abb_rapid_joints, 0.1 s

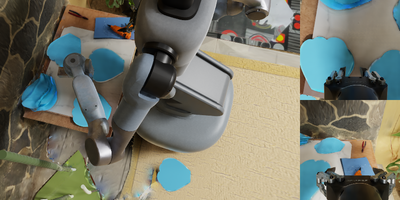R joints -111 80 30 123 7 -14 -2, 300 -199 467, 81 13 -57, 14 -99 -3, 103. L joints 39 -52 21 -105 -127 26 -87, 327 158 393, 0 0 -100, 26 -97 0, 41. Camera -81 477 1690, 9 -26 -96, -95 -31 0
T_ROB_R: MoveAbsJ [-111.2,79.7,29.9,122.8,7.4,-14.4,-1.9], vmax, fine, tool0;
T_ROB_R: g_MoveTo 103.4;
T_ROB_L: MoveAbsJ [39.0,-51.7,20.9,-104.9,-127.5,25.8,-86.8], vmax, fine, tool0;
T_ROB_L: g_MoveTo 40.8;

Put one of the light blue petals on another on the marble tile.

T_ROB_L: MoveAbsJ [38.2,-51.2,21.9,-104.8,-127.7,25.4,-86.6], vmax, fine, tool0;
T_ROB_L: g_MoveTo 40.3;
